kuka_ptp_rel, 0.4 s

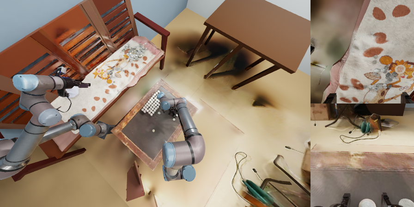R joints 116 -56 88 -78 -124 -30, 448 -275 17, -26 -76 -60, -95 33 0, 46. L joints 72 -127 113 -102 -81 -16, 370 539 352, 48 1 -87, -1 100 1, 88. Camera 250 -94 989, 23 9 -97, 34 -94 0

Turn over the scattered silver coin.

R: PTP_REL {A1 -0.19, A2 -2.43, A3 0.38, A4 -3.45, A5 2.97, A6 -3.13}
R: GRIP(44.3)
